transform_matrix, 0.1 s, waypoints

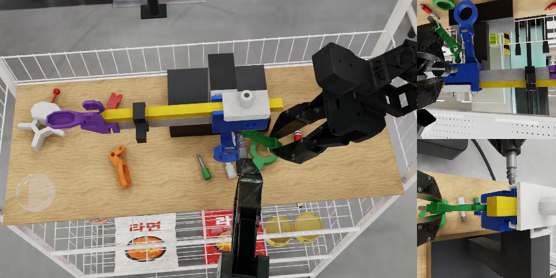R 547 -93 90, 1 64 -77, 100 -1 1, 18. L 468 -30 183, 98 -18 -1, 1 -5 100, 21. Camera 239 38 774, 43 -3 -90, -8 -100 0
right matrix: 0.006 1.000 0.015 0.547 0.770 -0.014 0.637 -0.093 0.638 0.008 -0.770 0.090; gripper: 0.018
left matrix: 0.178 0.005 0.984 0.468 0.983 -0.048 -0.178 -0.030 0.046 0.999 -0.014 0.183; gripper: 0.021

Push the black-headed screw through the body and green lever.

right matrix: 0.003 1.000 0.022 0.546 0.770 -0.016 0.637 -0.093 0.637 0.015 -0.770 0.090; gripper: 0.000
left matrix: 0.182 0.013 0.983 0.472 0.983 0.012 -0.182 -0.043 -0.014 1.000 -0.010 0.188; gripper: 0.000
